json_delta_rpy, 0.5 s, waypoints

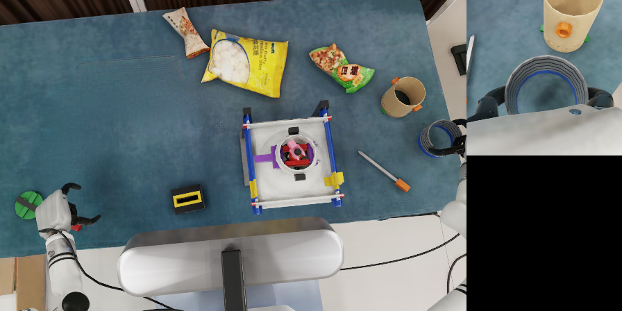R 423 -600 79, 46 42 -78, 67 -74 -1, 91, tips -2 78 138, -10 159 146, -18 69 92, -34 75 80, -50 77 69. L 348 344 118, 27 -51 -82, 87 50 -2, 84, tips 2 79 136, 15 153 146, 21 69 88, 37 74 78, 53 78 69. Camera 199 -6 1119, 22 -3 -97, -11 -99 0

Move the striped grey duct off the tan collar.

{"right": {"position": {"x": -0.8, "y": -2.7, "z": -20.5}, "rotation": {"roll": -0.1, "pitch": -0.5, "yaw": 0.0}, "grip": 0.43, "thumb": {"thumb_x": 0.0, "thumb_y": -0.1, "thumb_z": 0.1}, "index": {"index_x": 0.0, "index_y": -0.1, "index_z": 0.0}}, "left": {"position": {"x": 3.7, "y": 58.0, "z": -5.3}, "rotation": {"roll": 1.0, "pitch": 0.6, "yaw": 6.9}, "grip": 0.87, "thumb": {"thumb_x": 0.0, "thumb_y": 0.5, "thumb_z": -0.3}, "middle": {"middle_x": 0.0, "middle_y": 0.0, "middle_z": -0.1}}}
